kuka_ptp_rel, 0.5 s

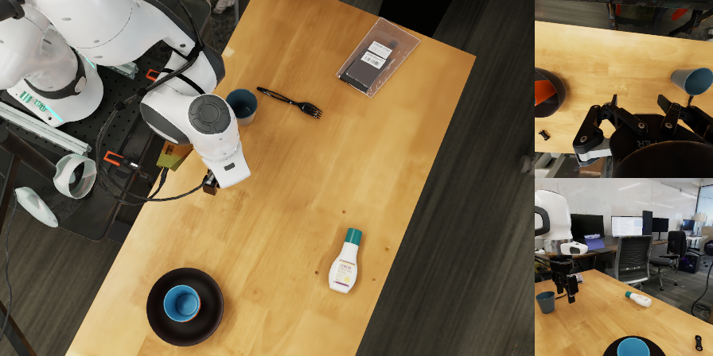R joints 7 7 -8 -155 4 162 -12, 403 -9 131, -1 1 -100, -12 99 1, 88. Camera 648 -285 1420, -11 22 -97, 90 44 0

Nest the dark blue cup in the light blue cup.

PTP_REL {A1 4.37, A2 -0.01, A3 4.32, A4 -1.05, A5 -0.83, A6 0.95, A7 1.04}
